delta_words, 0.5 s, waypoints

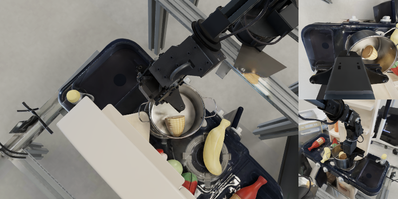R 14 670 109, -3 100 -1, 71 1 -70, 4. Camera 751, 0 99 14, 100 0 0

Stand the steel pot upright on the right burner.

R right 3 down 14 away 1 tipaway 1 cw 1 tipright 1 open 19
